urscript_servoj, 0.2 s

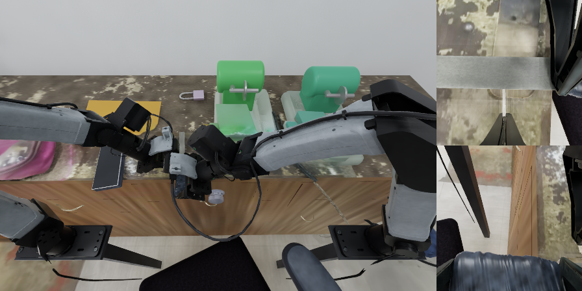R joints 69 120 73 3 -17 -21, 144 113 40, -3 74 -67, 99 9 7, 76. L joints -35 90 41 -17 27 42, 212 159 23, 3 -57 -82, -99 -12 5, 1. Camera -80 6 535, 58 0 -81, 0 -100 0
servoj([1.2068, 2.0920, 1.2732, 0.0475, -0.2939, -0.3622]) # right
rq_move(56) # right
servoj([-0.6143, 1.5741, 0.7077, -0.3050, 0.4672, 0.7257]) # left
rq_move(252) # left

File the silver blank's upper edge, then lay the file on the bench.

servoj([1.2081, 2.0872, 1.2844, 0.0500, -0.2990, -0.3513]) # right
rq_move(98) # right
servoj([-0.6160, 1.5789, 0.7035, -0.3191, 0.4791, 0.7298]) # left
rq_move(255) # left
